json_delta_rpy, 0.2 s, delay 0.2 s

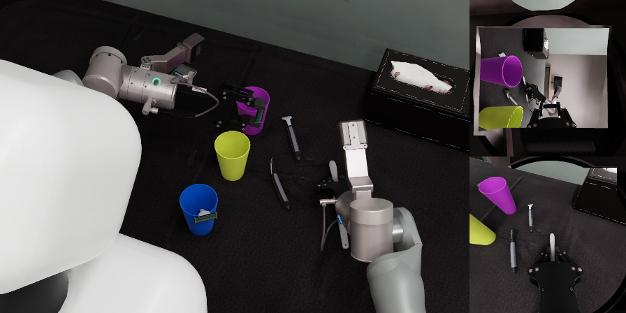R 539 -150 16, 69 33 -64, 43 -90 0, 12. L 521 4 160, 23 -96 -15, 11 -13 99, 38. Camera -115 -229 938, 55 24 -80, 39 -92 0

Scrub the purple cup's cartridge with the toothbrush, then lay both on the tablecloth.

{"right": {"position": {"x": -1.0, "y": 1.4, "z": 3.9}, "rotation": {"roll": 0.2, "pitch": 0.3, "yaw": 0.2}, "grip": 0.00}, "left": {"grip": 0.00}}
